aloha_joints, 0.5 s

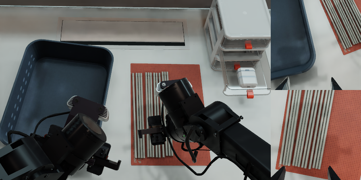R joints 33 90 68 -43 7 23, 323 -119 111, 38 12 -92, 16 -98 -6, 49. L joints -52 80 69 -48 -20 -26, 262 65 175, 53 -18 -83, -34 -94 -2, 49. Camera 4 0 861, 49 -5 -87, -2 -100 5
[-0.914, 1.402, 1.203, -0.834, -0.346, -0.455, 0.55, 0.574, 1.576, 1.183, -0.745, 0.119, 0.394, 0.56]

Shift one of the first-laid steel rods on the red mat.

[-0.914, 1.402, 1.203, -0.834, -0.346, -0.455, 0.57, 0.427, 1.013, 0.761, -0.482, 0.065, 0.118, 0.57]
